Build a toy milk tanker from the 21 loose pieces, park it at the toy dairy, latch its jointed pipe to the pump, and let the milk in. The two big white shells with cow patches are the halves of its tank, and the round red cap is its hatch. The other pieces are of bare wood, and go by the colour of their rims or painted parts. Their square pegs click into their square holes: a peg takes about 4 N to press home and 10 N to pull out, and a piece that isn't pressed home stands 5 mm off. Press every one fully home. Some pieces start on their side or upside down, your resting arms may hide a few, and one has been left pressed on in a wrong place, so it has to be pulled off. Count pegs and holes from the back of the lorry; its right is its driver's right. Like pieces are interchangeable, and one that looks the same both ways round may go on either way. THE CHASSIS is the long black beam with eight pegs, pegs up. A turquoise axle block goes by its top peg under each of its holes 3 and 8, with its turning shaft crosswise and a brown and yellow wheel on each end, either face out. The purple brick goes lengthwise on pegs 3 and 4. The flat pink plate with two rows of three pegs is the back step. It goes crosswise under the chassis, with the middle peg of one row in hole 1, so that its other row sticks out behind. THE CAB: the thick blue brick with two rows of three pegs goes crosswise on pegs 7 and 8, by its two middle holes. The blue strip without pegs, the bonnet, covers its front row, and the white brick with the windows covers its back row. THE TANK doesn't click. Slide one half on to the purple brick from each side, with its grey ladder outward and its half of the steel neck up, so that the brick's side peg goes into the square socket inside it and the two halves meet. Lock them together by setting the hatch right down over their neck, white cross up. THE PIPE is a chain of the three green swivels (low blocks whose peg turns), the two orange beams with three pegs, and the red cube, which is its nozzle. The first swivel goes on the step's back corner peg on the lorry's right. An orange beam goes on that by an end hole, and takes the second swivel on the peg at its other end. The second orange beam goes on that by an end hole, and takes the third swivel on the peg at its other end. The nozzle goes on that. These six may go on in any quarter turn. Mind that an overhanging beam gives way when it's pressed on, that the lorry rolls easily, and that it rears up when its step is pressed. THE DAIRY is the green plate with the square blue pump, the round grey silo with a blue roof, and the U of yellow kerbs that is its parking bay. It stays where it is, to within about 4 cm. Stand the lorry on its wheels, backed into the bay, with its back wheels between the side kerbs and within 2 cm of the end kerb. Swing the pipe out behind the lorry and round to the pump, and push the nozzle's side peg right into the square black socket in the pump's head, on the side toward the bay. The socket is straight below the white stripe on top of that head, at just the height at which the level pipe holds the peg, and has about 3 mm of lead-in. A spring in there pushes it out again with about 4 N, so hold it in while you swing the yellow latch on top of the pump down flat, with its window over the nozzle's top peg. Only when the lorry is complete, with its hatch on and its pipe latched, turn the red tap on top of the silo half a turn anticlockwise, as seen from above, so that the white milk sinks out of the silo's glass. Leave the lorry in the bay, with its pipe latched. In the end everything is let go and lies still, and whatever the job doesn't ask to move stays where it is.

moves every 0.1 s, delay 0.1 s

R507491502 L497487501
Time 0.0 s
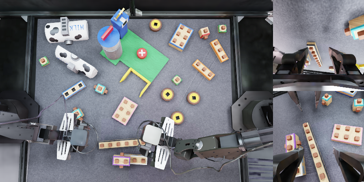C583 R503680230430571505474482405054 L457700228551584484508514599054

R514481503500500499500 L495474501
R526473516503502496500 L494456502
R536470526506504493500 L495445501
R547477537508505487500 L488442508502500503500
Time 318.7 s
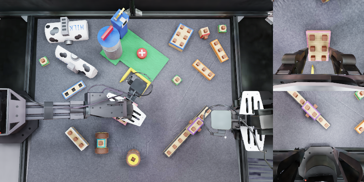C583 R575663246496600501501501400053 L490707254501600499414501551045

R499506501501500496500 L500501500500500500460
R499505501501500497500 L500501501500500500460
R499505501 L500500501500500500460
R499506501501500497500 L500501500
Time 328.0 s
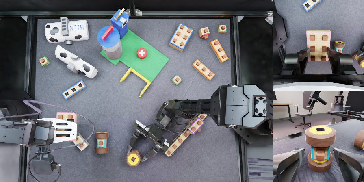C583 R500702209441512420581501441053 L441674240499600501600501502045

R499502498 L498501498
L498501498
L498501498
L498501498
L498501498
L498501498
L498501499
L498500498
L499501499
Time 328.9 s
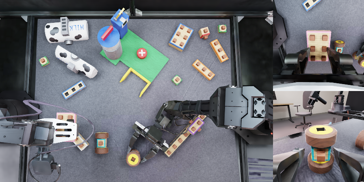C583 R499702209441512420581499441053 L441675239499600500600501501045

hold
hold
L498501498
L499501498
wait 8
R498498501
R498497502
R499498501
R499498501
R498498503
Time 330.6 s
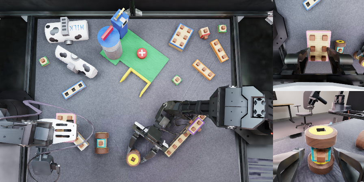C583 R499702209442512420581499441053 L440675239499600500600501501045

R499497502
R498499503
R499498503
R499498502
R498498503
R499498502
R499498502
R499498502
R499499503
R498497503
R499499502
R499498502
R499498502
R500499502
R499498502
R499497503
R499499503
R499498502
R498498503
R499499503
R499498502
R500498502
R499498502
R499498502500500500460
R499499502500500500460
R498498503500501501460
R499499503501501500469
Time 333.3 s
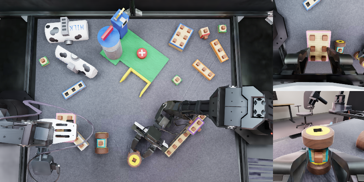C583 R499702209442512419581499442031 L440675239499600500600501501045

R499499503500501500469
R499498503500501500469
R499498503
R500499503
R499498503
R500499503
R499498503
R499498503
R499499503
R499498502
R499499503
R499498502
R499498503
R499499502
R499498503
R499486503
R499474502
R498456505501502501490
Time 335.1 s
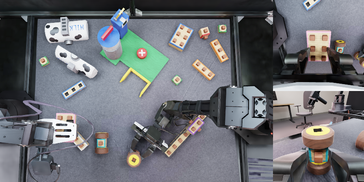C583 R498699209442512420581498441031 L440675239499600500600501501045

R499447505503502502490
R485452520515509505490
R472460534526516509490
R462476552538524509490
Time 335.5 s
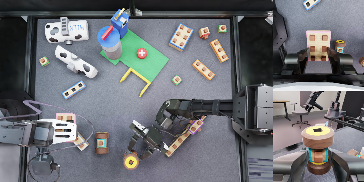C583 R494683214434521428575512435031 L440675239499600500600501501045

R457486562545528509490
R462492568551528502490
R470494570552529495490
R485495563549523484490
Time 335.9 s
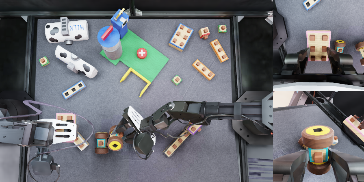C583 R480683236416549476552559438031 L440675239499600500600501501045

R499498553541519473490
R513501533531511461490
R522502515525504453490
R530506488514493448490
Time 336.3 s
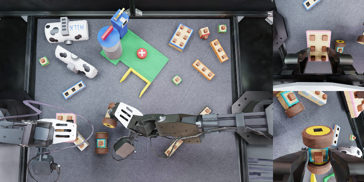C583 R482684251443580518570559459031 L440675239499600500600501501045

R535505470505485445490
R530510463498482454490
R526519463495483462490
R514528478496490479490
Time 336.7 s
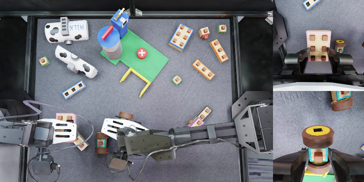C583 R493689240494599515597509479031 L440675239499600500600501501045

R507533490498496491490
R501530498
R502527501
R502517502
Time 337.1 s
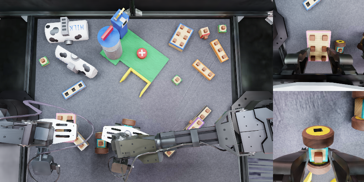C583 R494699237500599513599502483031 L440675239499600500600501501045

R503507502
R503502503
R503500503
R503501503
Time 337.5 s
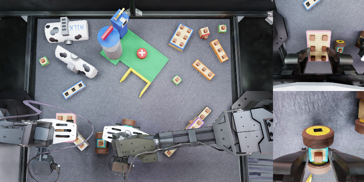C583 R494701236500599513599502483031 L440675239499600500600501501045

R502500502
R503499503
R503500503
R503499503
R502499502
R503499502
R503500502
R502500503
R502500503
R503501503
R503500503
R502499503
R502499502
R502500502
R502499502
R502499503
R501502504500501499490
R501504505
R501507508500502498490
R501505506
R501505506
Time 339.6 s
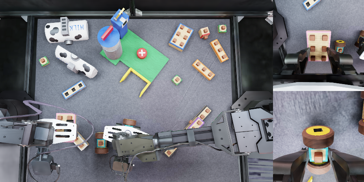C583 R494704237502599513599500483031 L440675239499600500600501501045

R499505505
R499505504
R501504504
R501501503
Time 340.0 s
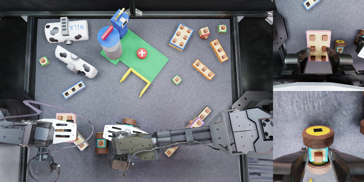C583 R494705237502599513598501483031 L440675239499600500600501501045

R501500503
R502500504
R501500503
R501499505
R502501504
R501499505
R502500504
R501500503
R501500503
R501500503
R501500503
R501499503
R501500504
R501500504
R501500503
R501500504
R501500504500501500523
R501500503500501500523
R501501503500501499519
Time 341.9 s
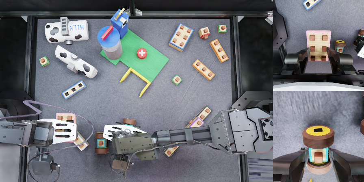C583 R494705237502599513598500482041 L440675239499600500600501501045

R500499501
R499498502
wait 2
R500492502
R498482501
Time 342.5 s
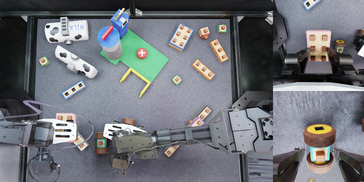C583 R495706238503599513598499481052 L440675239499600500600501501045

R497475499
R496471500
R495468499499500503500
R495468499499499504500
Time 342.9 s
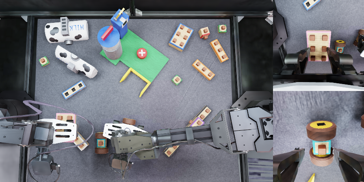C583 R495700238505599513598498481052 L440675239499600500600501501045

R496476500499499503500
R495482500500500503500
R496487499
R496489500
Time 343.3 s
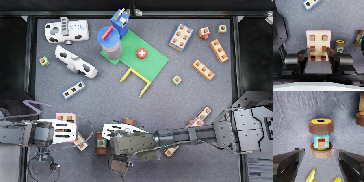C583 R495697238505599513598498481052 L440675239499600500600501501045

R496489498499499503500
R496489499500499503500
R496489499
R497490498
R496489499499500503500
R496489500
R496490499
R496490499
R496489499500500503500
R496489498500499503500
R496476498499499503500
R496464499
R504451500500503504500
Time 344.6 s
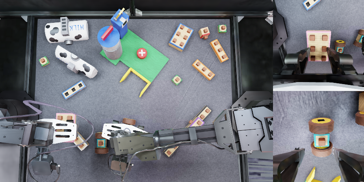C583 R495694238505599513598498481052 L440675239499600500600501501045

R512446502499508504500
R535450503498519505500 L504490498
R556458505498527505500 L507481497
R567465508498532505500 L529488485
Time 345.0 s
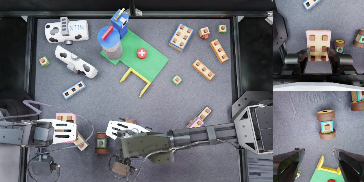C583 R505678239503599511592501460052 L441672239499600500600501501045

R571469508498533505500 L549500473
R573474509498533505500 L562509463
R574478508498532504500 L566512460
R574482508498532503500 L568515459
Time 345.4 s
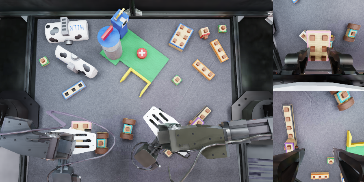C583 R531667242501600508567505426052 L460674229498600500600502502045

R575486507497533502500 L567516458499500498490
R575489506497533502500 L565519457
R576492507497534502500 L564519456
R571496507498531501500 L555527460
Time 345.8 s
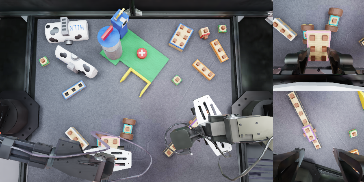C583 R557661245498600504529504404052 L484682216498600500600502502045

R565499506498528500500 L544534467499500499490
R544510504498519499500 L526537478
R526519502499511498500 L513536489
R511516500500505497500 L506528494
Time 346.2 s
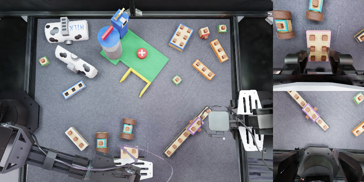C583 R575662247497600501502501400052 L495697209498600500600502502045

R504511500500502497500 L501525496
R500506501 L498514497
R499505499 L498505496
R500506501 L498498497
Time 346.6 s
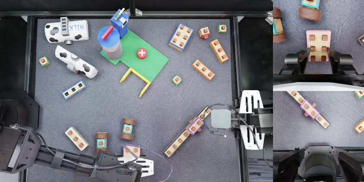C583 R575663247497600501501501400052 L496704208499600500600501502045

R500505500 L498497497
R499505500 L499496498
R499505500 L498497498
R499505500 L498497497
R500506500 L498496497
R499504500 L499497497
R498504500 L498496497
R499505500 L498497497
R499504501 L498495498
R500505501 L498496497
R499504500 L498497497
R499505500 L498496497
R499504500 L498497496
R499504501 L498496497
R499505500 L499495497
R498504500 L499495497
R500504500 L499495497
R499504500 L499495497
R500505500 L499496498
R499504500 L498496497
R499505500 L498497497
R499504500 L499495497
R499504500 L499495496
R499504500 L499495498
R500505501 L499495497
R499504500 L498496497
R499505500 L499496498
R499505500 L499497498
R499505500 L499496497
R499504501 L499496497
R500505500 L499496497
R500505500 L499495498
R500504500 L499496497
R498504500 L499495498
R499505500 L499495496
R499505500 L498496497
R499504500 L498499498
R499504501 L500501497
R500504500 L499505498
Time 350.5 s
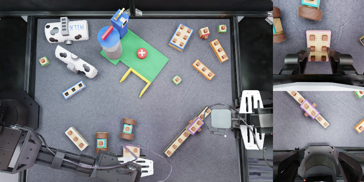C583 R576664247497600501501501400052 L496705208499600500600501502045

R499504500 L499506499
R500504500 L500503499
R499504501
R499505500
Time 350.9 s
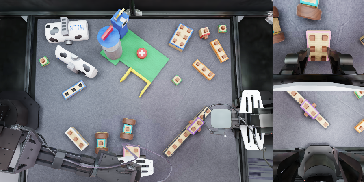C583 R576664247497600501501501400052 L496705208499600499600501502045

R499505500
R499504500
R500505500
R499504500
R499504500
R499504500
R499504500
R500504500
R499504500
R499505500
R500505500 L500501500
R499505500 L500503500
R499505500
R499504500 L499502500
R499504500 L499503501
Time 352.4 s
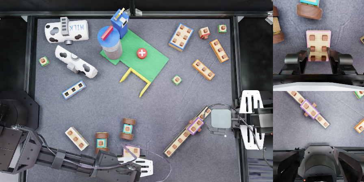C583 R576664247497600501501501400052 L495706208499600499600501502045

R499504500
R499504500
R499504500
R499504500
R499504500
R499504500
R499504500
R499505500
R499505500
R500505500
R499504500
R499505500
R499504500
R499504500
R499504500
R500505500500500497500
R499504500
R499504501
R499504501
R500505501
R499504501
R499505501
R499504500
R499504500
R499505500
R491509507500504498500 L499498499
R483514515501509497500 L498497499
R470522528501517497500 L498497498500500500514
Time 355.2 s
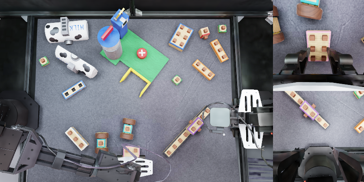C583 R573665249497600501495501400052 L495707208499600500600501502045

R459526536500522498500 L499497499500500500510
R453530545500527499500 L499485498500500500508
R450533548500529499500 L498473499
R452535551500529499500 L500455499499499499500
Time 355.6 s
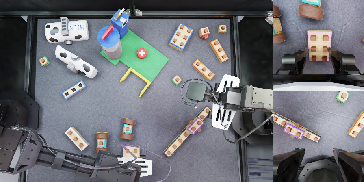C583 R559675263500600502465502406052 L494705208497600500600503502053

R452535553500528500500 L500442499499498497500
R458536551500526500500 L483442510499487497500
R462534549500524501500 L467448521499477498500
R476534531501515501500 L453455532499470498500
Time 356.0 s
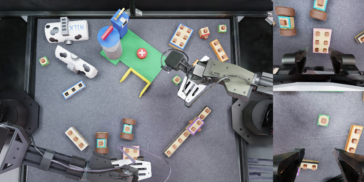C583 R544687280501600501436501423052 L489688210498600499599502516053

R487536516501507500500 L447464537500467499500
R494533505 L443468538500465500500
R499531501 L442472538500465500500
R501520499 L440475538500465500500
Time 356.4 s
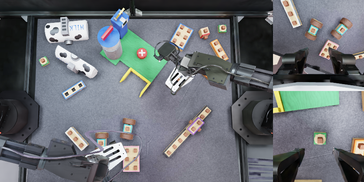C583 R540696285500600502431501428052 L473677220499600499586501552053

R502512499 L438478538500465500500
R503507499 L437481536500465501500
R502506498 L436484536500464501500
R502505499 L435487534500464502500
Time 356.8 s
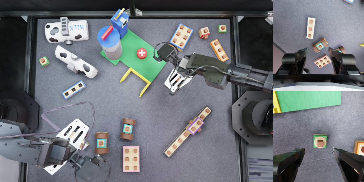C583 R540699285500600502431501428052 L449667232501600498549501587053

R501505499 L436488533500464501500
R503506499 L441493530501467502500
R502505499 L447496527501471502500
R502505499 L464508519501481503500
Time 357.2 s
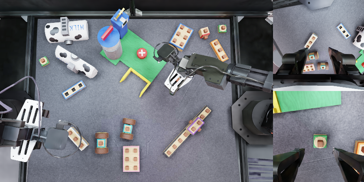C583 R540699285500600502431501428052 L430662241502600498514501599053

R502505499 L479517512501488503500
R502505499 L491516506501494503500
R503505499 L497511504501497503500
R501504499 L500507503501499503500
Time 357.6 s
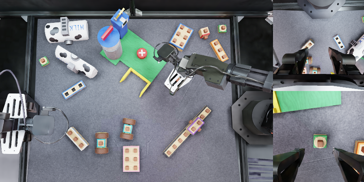C583 R540699285500600502431501428052 L422664244502600499501501600053

R501505498 L501505503501499503500
R503505499 L500506503501499503500
R502505499 L500506502501499503500
R502505498 L500505502501499503500
R501504499 L500505503501499503500
R502504499 L500505502501499503500
R502505499 L500506503501499503500
R502504499 L500505502
R502504499 L500505502
R501504499 L500505502501499503500
R502505498 L500505502501499503500
R502505499 L501505503501499503500
R502511498 L500506503501499503500
R502518499 L500505503501499503500
R502515499 L500505502
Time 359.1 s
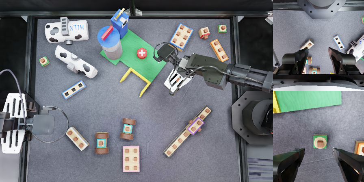C583 R540701285500600502431501428052 L422664245502600499500501600053

R503516498500500499500 L500505502501499503500
R502516498 L500505502
R503517498 L501505503
R502513498 L500505502501499503500
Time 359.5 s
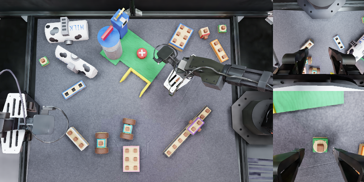C583 R540705285499600502430501429052 L422664245502600499500501600053

R503512498 L501505502
R503512498499500499500 L501505502
R503514497 L500506502501499503500
R503514497 L500505502501499503500
